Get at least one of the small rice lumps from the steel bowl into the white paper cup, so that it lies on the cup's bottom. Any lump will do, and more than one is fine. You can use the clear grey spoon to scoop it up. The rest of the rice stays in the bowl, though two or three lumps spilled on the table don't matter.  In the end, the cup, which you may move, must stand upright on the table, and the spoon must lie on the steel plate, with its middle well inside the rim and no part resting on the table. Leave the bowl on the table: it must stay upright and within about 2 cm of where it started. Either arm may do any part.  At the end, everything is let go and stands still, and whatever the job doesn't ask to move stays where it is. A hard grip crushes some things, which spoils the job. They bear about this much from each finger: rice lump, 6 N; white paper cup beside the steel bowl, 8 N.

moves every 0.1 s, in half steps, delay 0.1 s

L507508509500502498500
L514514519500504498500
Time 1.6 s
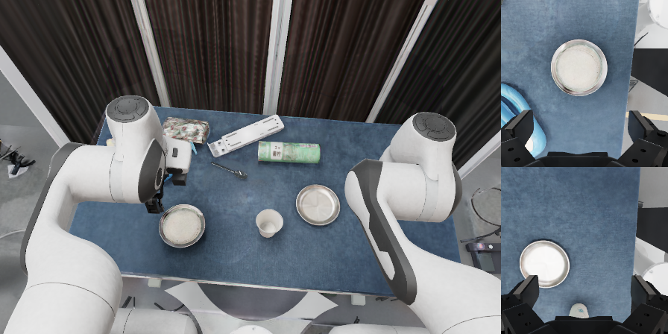C563 R573719338499600499492499400085e565633221 L447721346500600498497498400085e441633230

L532534543501510494487
L548554565499514490487
L566578587495518485476
L576594604492522483488
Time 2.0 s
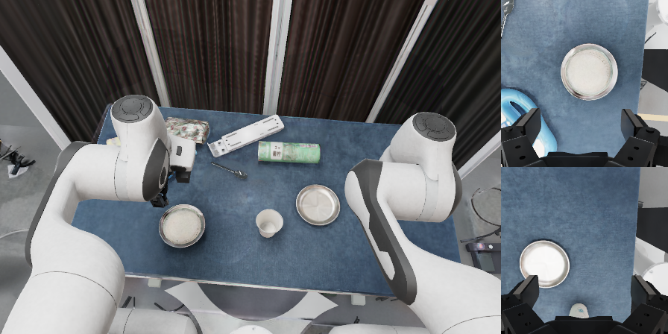C563 R573719338499600499492499400085e565633221 L452725352503600502492502400071e441630237

L581604614490522483478
L581608618490522483489
L579612618490522483481
L577614616492522483491
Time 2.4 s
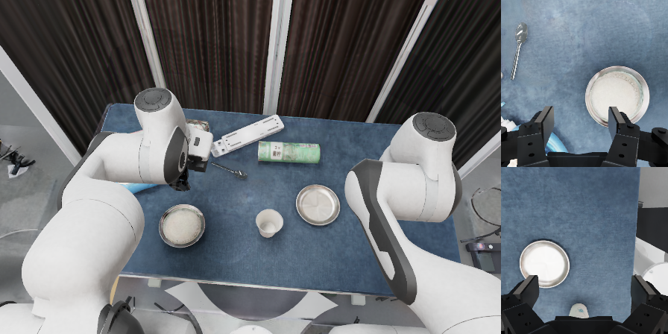C563 R573719338499600499492499400085e565633221 L463738367510599500480502402049e442626260

L573616614491520485485
L570620609493520485493
L568624605493518485490
L565628601493518485500
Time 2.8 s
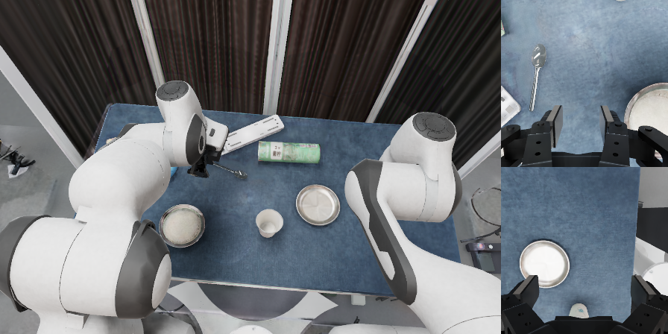C563 R573719338499600499492499400085e565633221 L472752380516599496471501404034e446628282

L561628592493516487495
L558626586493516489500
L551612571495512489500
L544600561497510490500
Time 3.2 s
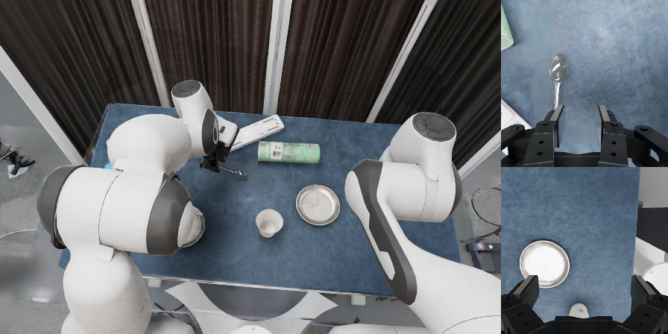C563 R573719338499600499492499400085e565633221 L480771393520598491463499407029e451637305

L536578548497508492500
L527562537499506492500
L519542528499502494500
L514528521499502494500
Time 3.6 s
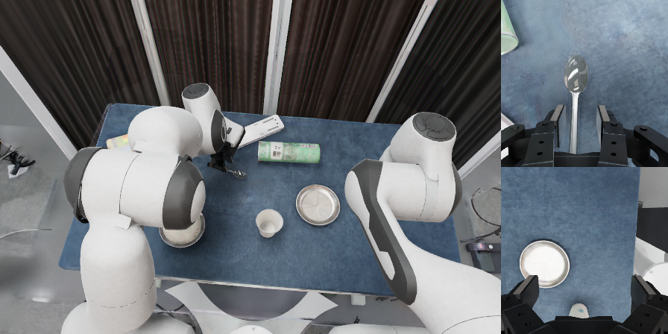C563 R573719338499600499492499400085e565633221 L483781398521597489459499409029e453644315

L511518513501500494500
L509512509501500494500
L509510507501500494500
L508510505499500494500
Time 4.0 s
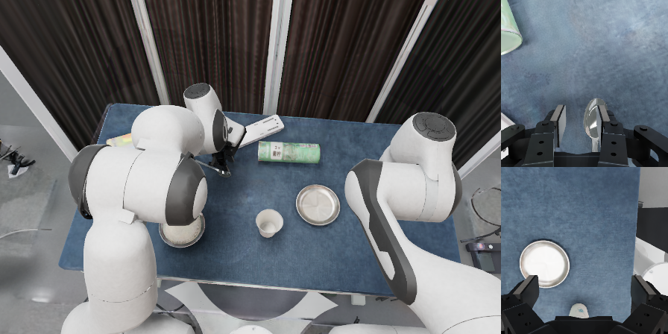C563 R573719338499600499492499400085e565633221 L484782399521597489459499409029e454646317

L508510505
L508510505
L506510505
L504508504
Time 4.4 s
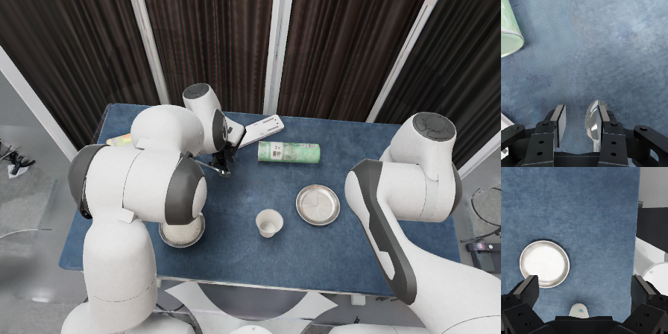C563 R573719338499600499492499400085e565633221 L484783399523597489459500409029e453646317

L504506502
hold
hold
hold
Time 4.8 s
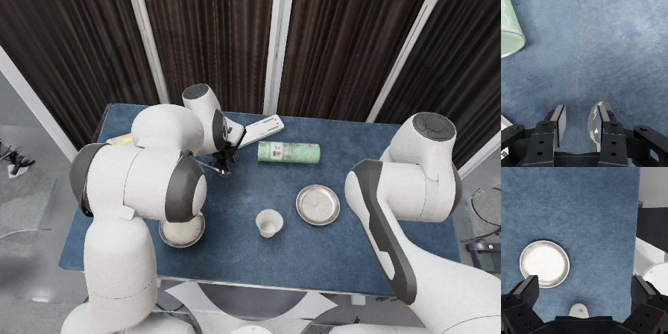C563 R573719338499600499492499400085e565633221 L485784400524596489459500409029e453647318

L498496498
L498496498
L498496498
L498496498
L498496498
L498496498
L498496498
L498496498
L498496498
L498496498
L498496498
L498496498
L498496498
L494498497
L488498499
L476500500
L466500499
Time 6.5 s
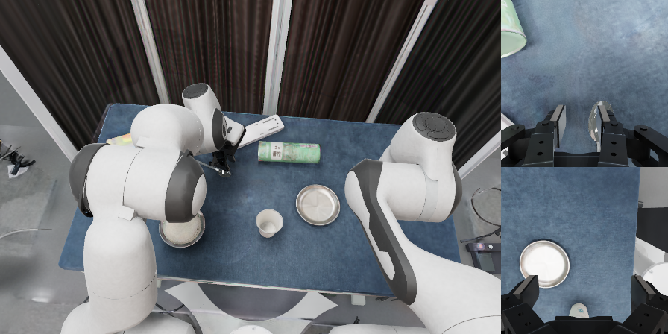C563 R573719338499600499492499400085e565633221 L484784400524596489459500409029e453647318

L454500500500500500495
L446500499500502500495
L446498499500502500495
L450498497
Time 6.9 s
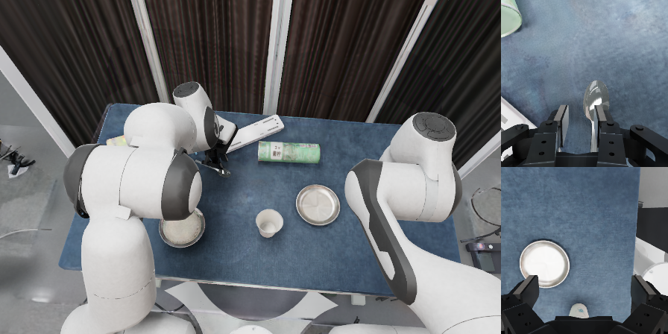C563 R573719338499600499492499400085e565633221 L477783401524596489459500409024e450647319

L458498494
L467500493
L477500492
L485502490
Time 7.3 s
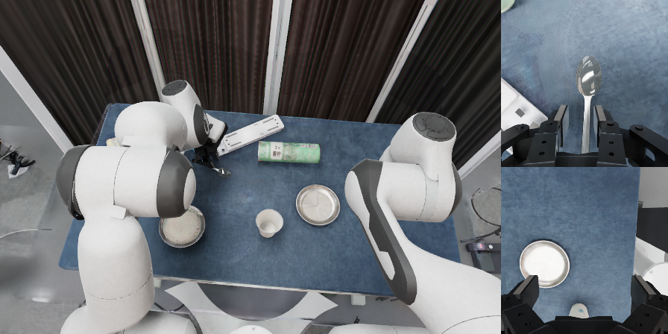C563 R573719338499600499492499400085e565633221 L471783402524596489459500409024e448647319

L491502489
L495502489
L497502490
L497502490
L497502490
L497500490
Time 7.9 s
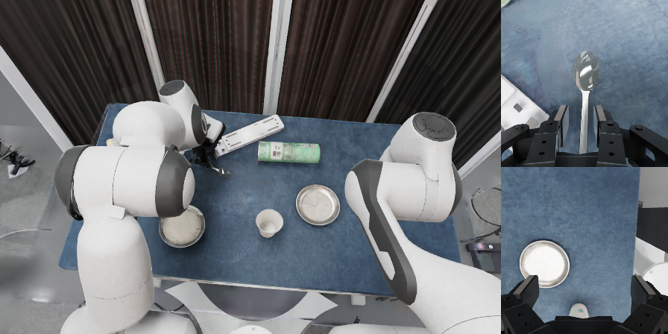C563 R573719338499600499492499400085e565633221 L470783401524596489459500409024e448646319

L497500494
L498498496
hold
hold
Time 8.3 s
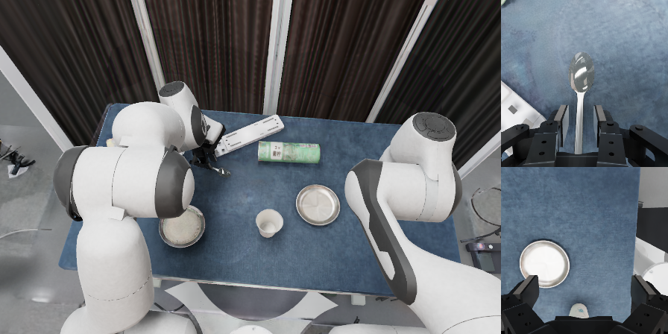C563 R573719338499600499492499400085e565633221 L470783400524596488459499409024e448646318

hold
L500502504
L500504504
L500504504
L500504504
L500504502
L500504502
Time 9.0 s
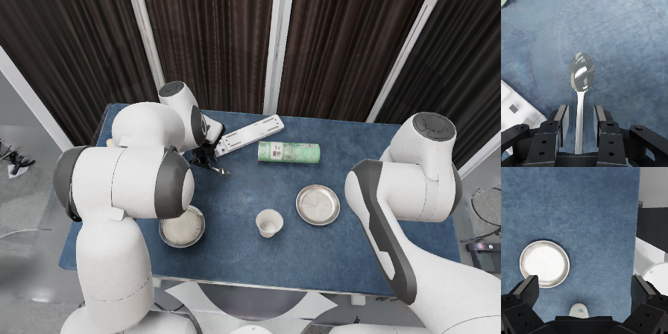C563 R573719338499600499492499400085e565633221 L470783400524596489459500409024e448646318

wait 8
L500506502
L500510502
L500516504500502500500
L502522504
L501518506
L503520508500504500500
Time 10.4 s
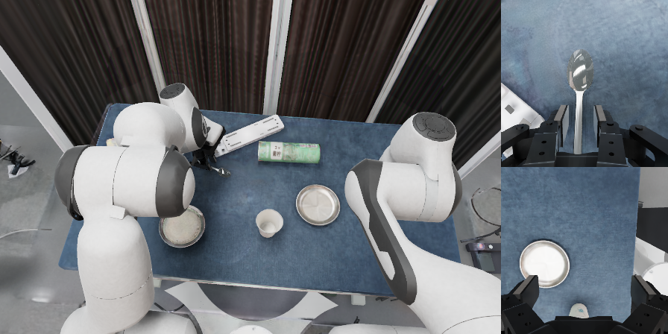C563 R573719338499600499492499400085e565633221 L470786400523597489458499409024e448647319

L503522510
L505518511
L505516513
L505514515
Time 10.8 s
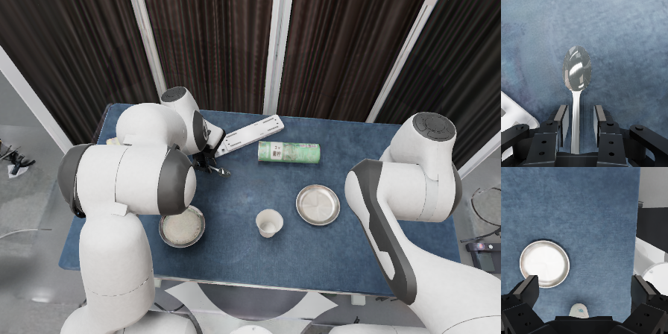C563 R573719338499600499492499400085e565633221 L469788399523597488457499410024e448648320

L507514515500502498500
L507512515
L507508515
L507506515
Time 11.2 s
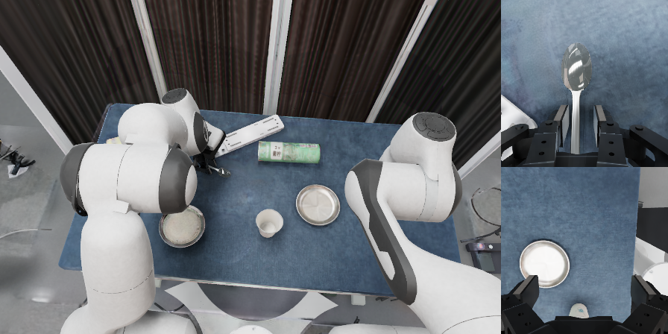C563 R573719338499600499492499400085e565633221 L469790400522597488457499410024e449649321

L507504515
L507504515
L507504515
L507504515
L505504513
L505504509
L504504504
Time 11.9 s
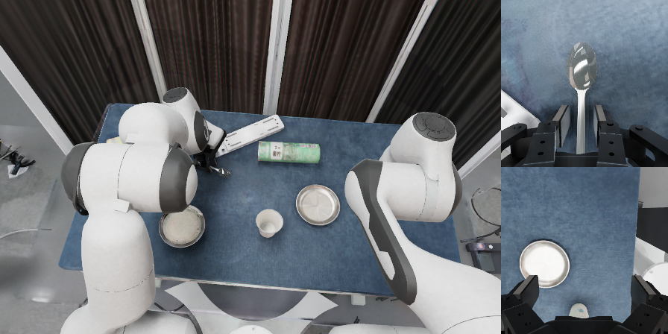C563 R573719338499600499492499400085e565633221 L470790401523597488456500410024e449650322

L502506502
L502502500500500498476
L502500498500500498476
L502500498500500498476
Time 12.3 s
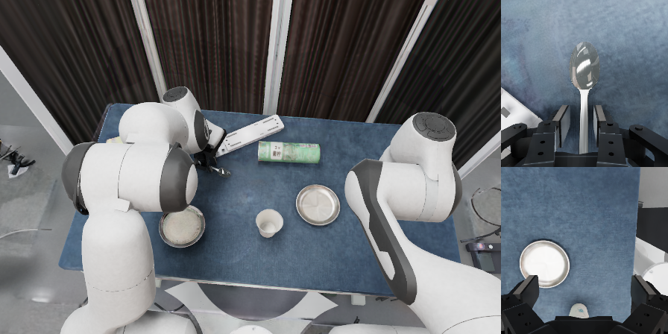C563 R573719338499600499492499400085e565633221 L470790402523597489456500410016e449650322

L499496494500500498491
L499496492500500498493
L499496492500500500493
L499496492500500500493
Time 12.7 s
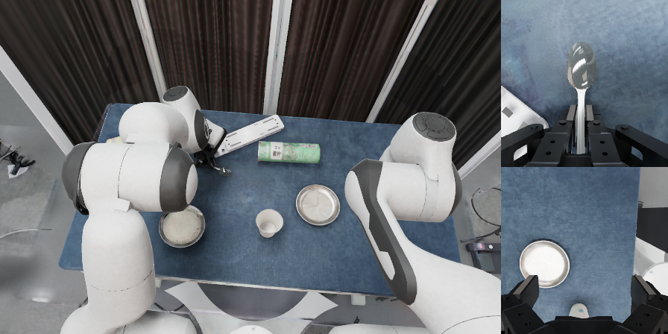C563 R573719338499600499492499400085e565633221 L470790402523597489456500410007e449649322

L499496492
L499496492
L499496492
L499496492
L499496492
L499496492
L499498492
L497498492
L500500500
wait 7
L500498496
L501494492
L502486482
L501478470
L498460458
L495444447
L483420442503498506493
L476404435507498509493
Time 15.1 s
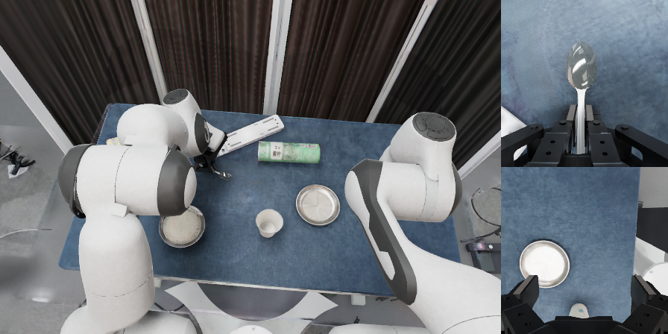C563 R573719338499600499492499400085e565633221 L471788397523597488455499411007e448646318

L460402418509498515493
L447408400510496519493
L433426387510496523493
L425440380510496521493
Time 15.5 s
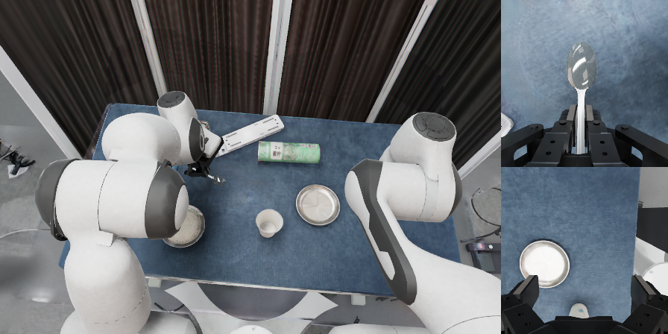C563 R573719338499600499492499400085e565633221 L464775385515599491453499412007e447636303

L423454380510496521493
L421460384510496519493
L424464392510496519493
L427466399510496519493
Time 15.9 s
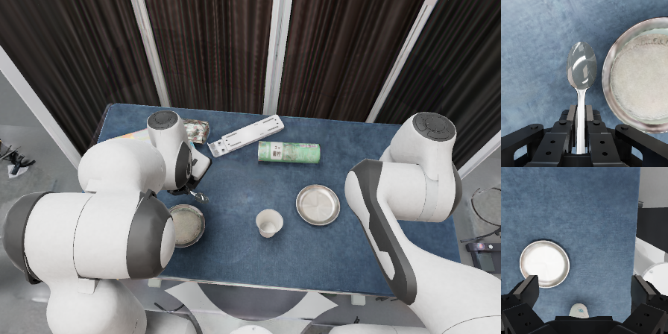C563 R573719338499600499492499400085e565633221 L452772368503600494452497412007e444629287

L433468407514496525493
L436468413515494530493
L462486438517494534493
L488502459519494536493
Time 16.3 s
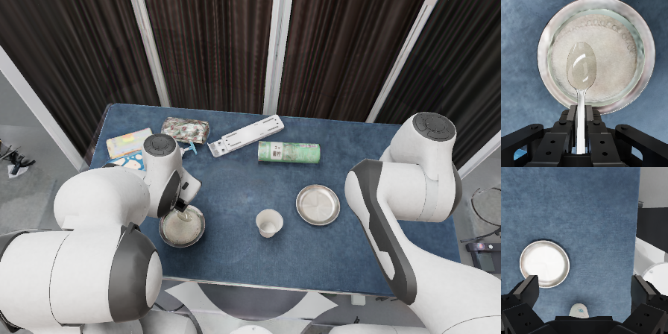C563 R573719338499600499492499400085e565633221 L443770356490599498452494412007e443626276

L508518481517494532493
L517530494516492526493
L514530501510492517493
L509532507507492509493
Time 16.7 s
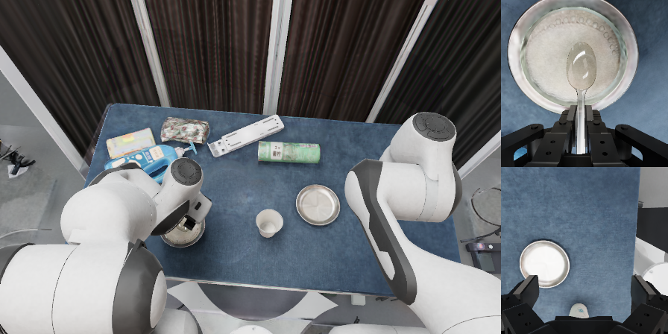C563 R573719338499600499492499400085e565633221 L443772350472596507453493412007e444626272

L505528511504492504493
L503522514502494502493
L500514516502494500493
L500508520502494500493
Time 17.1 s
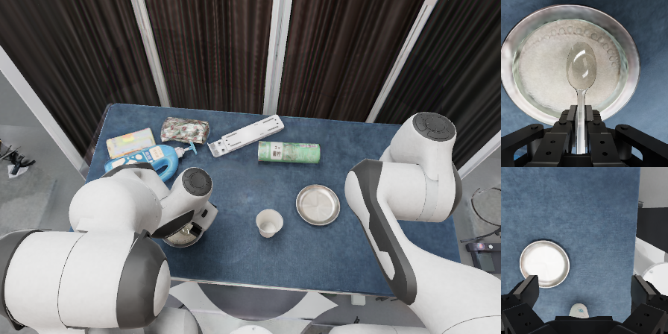C563 R573719338499600499492499400085e565633221 L445776349469595508454492412007e445626276

L498504522502492500493
L498502524502492500493
L498502524502494500493
L498502524502494500493
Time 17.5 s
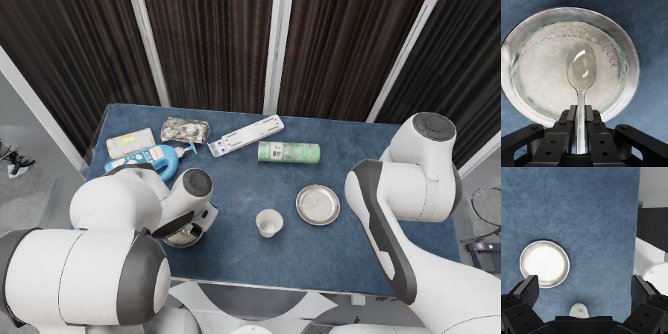C563 R573719338499600499492499400085e565633221 L445776349469595508454493412007e445626277

L498504520
L497504512
L497504506
hold
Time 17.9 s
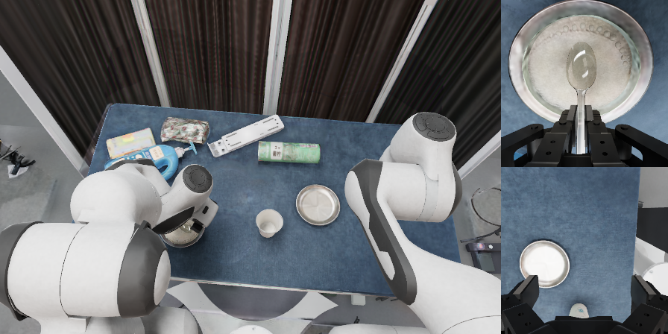C563 R573719338499600499492499400085e565633221 L445777351470595508456494411007e445627279

hold
L496496498
L496496498
L496496498
L496496498
L498496498
L498496498
L498496498
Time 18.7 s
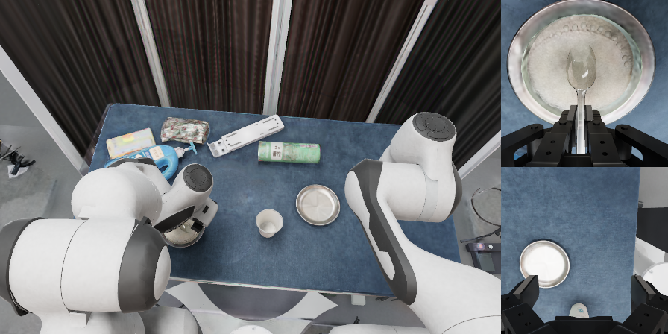C563 R573719338499600499492499400085e565633221 L445777352469595508456493411007e445627280

L498496498
L498496498
L498496498
L498496498
L500496498
L500496498
L500496498
L500496498
L500498496
L500500496
L502500496
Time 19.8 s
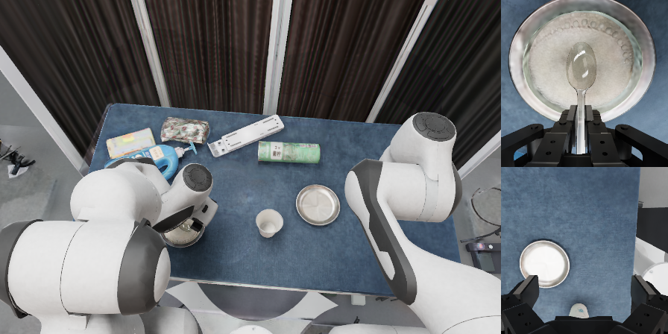C563 R573719338499600499492499400085e565633221 L444777352469595508456493410007e445627279

L502500496
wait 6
L500502500
hold
L502504498
L504504498
L506506497
L508508497
L508508497
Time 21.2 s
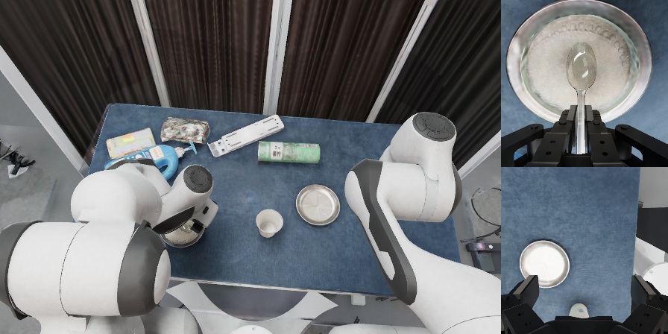C563 R573719338499600499492499400085e565633221 L445777351469595508456493411007e445627279

L510510497
L510510497
L512510497
L512510497
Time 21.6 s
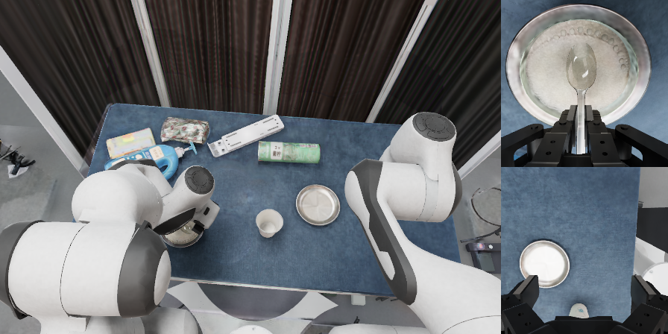C563 R573719338499600499492499400085e565633221 L446777350469595508456493411007e445627279

L513510495
L515508495
L515508495
L514508497
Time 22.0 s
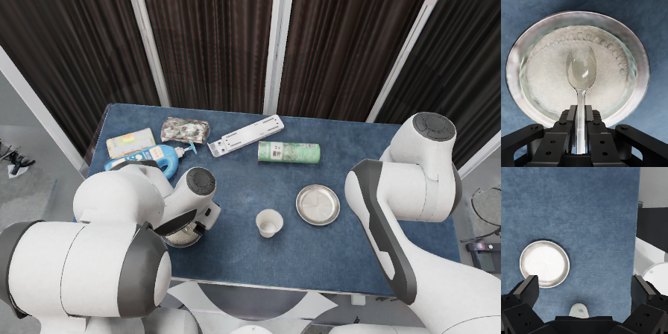C563 R573719338499600499492499400085e565633221 L446777350469595508456493411007e445627279

L514506497
L514506497
L512506497
L512506497
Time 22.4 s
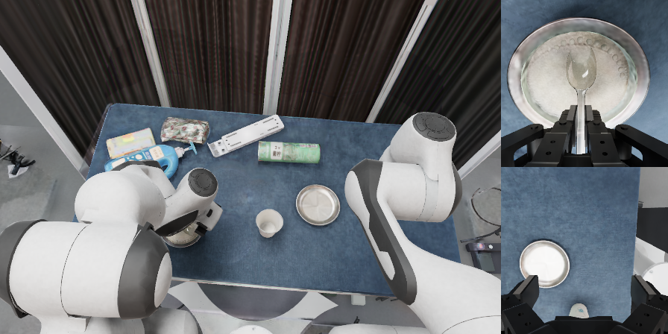C563 R573719338499600499492499400085e565633221 L447777349469595508455493411007e445627279

L510506497
L510506497
L510506497
L510506497
L508506497
L508506499
L506506499
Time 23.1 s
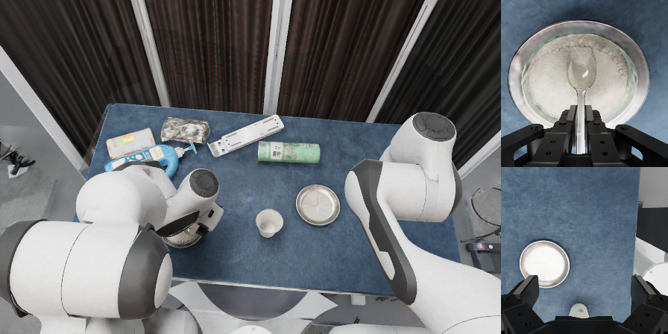C563 R573719338499600499492499400085e565633221 L448777349469595508455493411007e445627279

L504506500
L502504500
L500504500
L500504502
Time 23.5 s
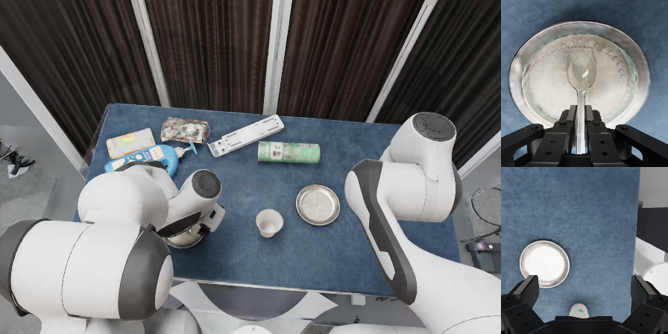C563 R573719338499600499492499400085e565633221 L449778349469595508456493411007e446627279

L498504502
L498504502
L498504502
L500504502
L500504502
L502502502
L502500504
L502500504
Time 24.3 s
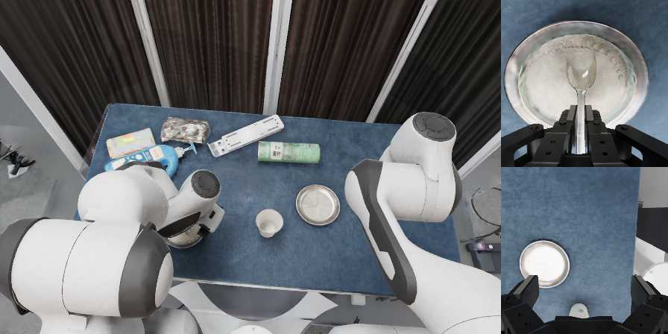C563 R573719338499600499492499400085e565633221 L449778348469595508456493410007e446627279

L501500506
L502500504
L502500504
hold
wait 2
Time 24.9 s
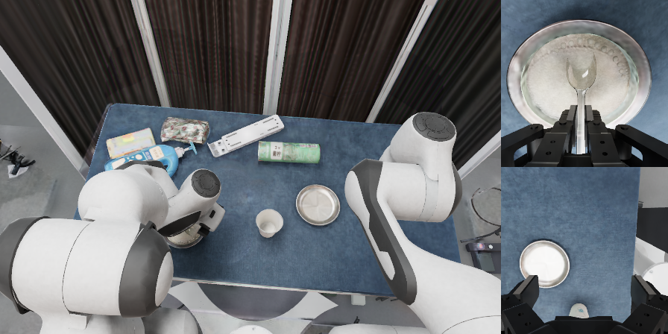C563 R573719338499600499492499400085e565633221 L449778349469595508456493411007e446627280

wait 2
L502500500
hold
L504500498
L504500498
L506500497
L506498497
L506498497
L504498496
L504498496
L504498496
L504498496
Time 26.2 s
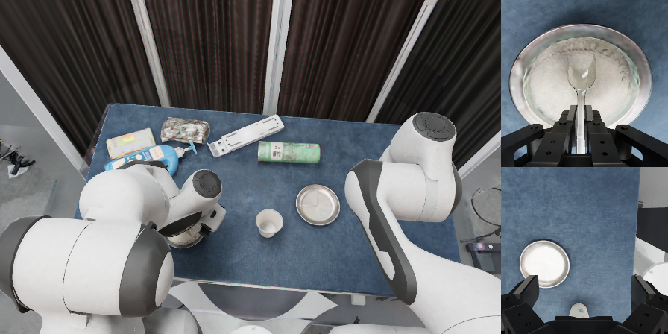C563 R573719338499600499492499400085e565633221 L450778349469595508456493411007e446627280

L504498496
L502498496
L502498496
hold
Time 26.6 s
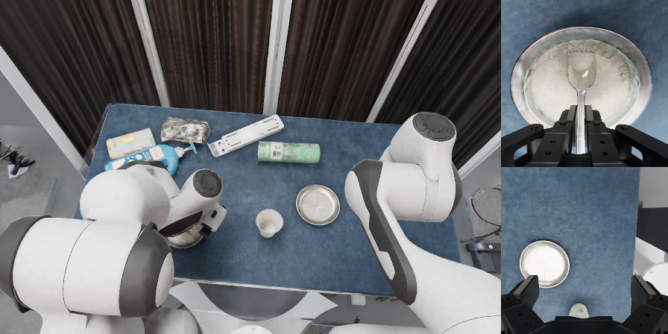C563 R573719338499600499492499400085e565633221 L450778349469595508456493411007e446627280

hold
hold
hold
L496498498
L496498498
L496498498
L496498498
L496498498
L496498498
L496498498
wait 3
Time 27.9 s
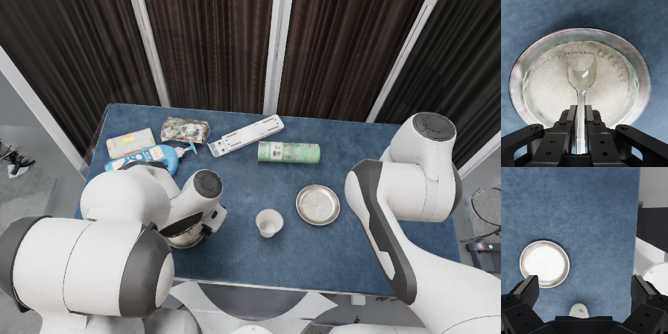C563 R573719338499600499492499400085e565633221 L450778348469595508456493411007e446627280

hold
hold
hold
hold
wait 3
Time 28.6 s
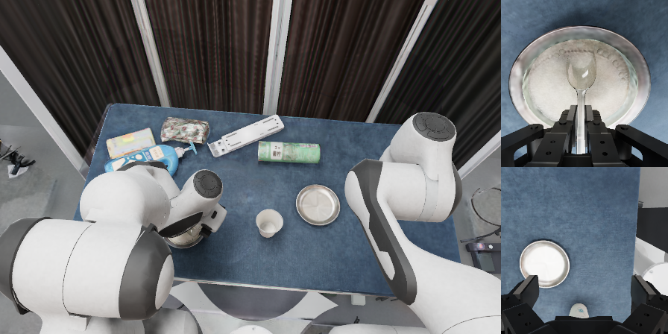C563 R573719338499600499492499400085e565633221 L450778348469595508456493410007e446627279

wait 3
L502500500
hold
L502498500498500498493
L502498500497500494493
L500498500497500492493
L498498502495502489493
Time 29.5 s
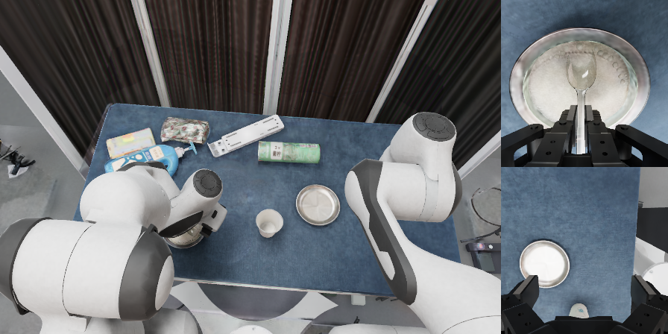C563 R573719338499600499492499400085e565633221 L450778348470595507457493410007e446627279

L498498502493502487493
L500500504494504483493
L502502504494504481493
L499502506494504479493
